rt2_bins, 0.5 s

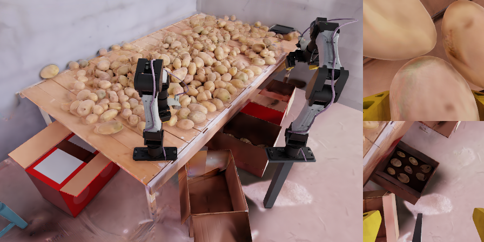R 269 -360 750, 44 -2 -90, -1 -100 2, 94. L 245 291 477, 6 4 -100, -92 -38 -7, 66. Camera -747 198 1325, 75 -1 -66, -1 -100 0

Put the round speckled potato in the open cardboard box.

0 128 128 128 128 128 128 0 114 117 159 128 129 131 188
